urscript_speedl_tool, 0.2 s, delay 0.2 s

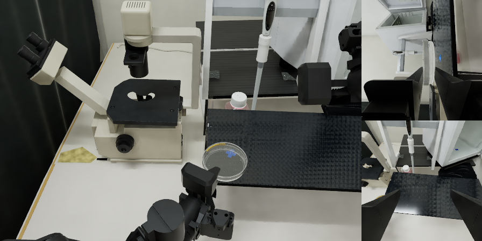R 269 373 475, -1 66 75, 100 -1 3, 86. L 68 576 448, 52 -4 85, 2 100 4, 14. Camera 769, 0 69 72, 100 0 0

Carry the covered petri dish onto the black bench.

speedl(in_tool([0.000, 0.000, 0.000, 0.00, 0.00, 0.00]), a=5) # right
rq_move(0) # right
speedl(in_tool([0.000, 0.008, 0.003, 0.00, 0.00, 0.00]), a=5) # left
rq_move(229) # left
